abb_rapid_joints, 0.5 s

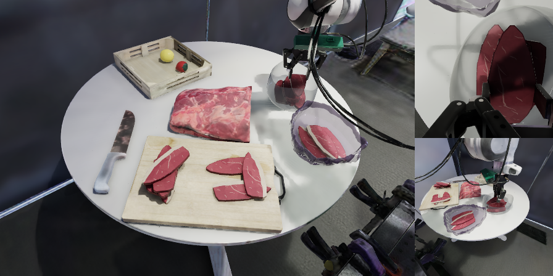R joints -13 49 -11 -83 9 130 20, 661 -276 93, -3 -2 -100, 71 71 -4, 56. Camera 227 501 606, 54 -46 -71, -62 -78 3
MoveAbsJ [-13.0,48.7,-11.5,-83.2,9.2,130.2,19.7], vmax, fine, tool0;
g_MoveTo 55.8;

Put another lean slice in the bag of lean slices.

MoveAbsJ [-14.8,53.9,-9.8,-78.8,11.2,132.0,18.4], vmax, fine, tool0;
g_MoveTo 26.6;
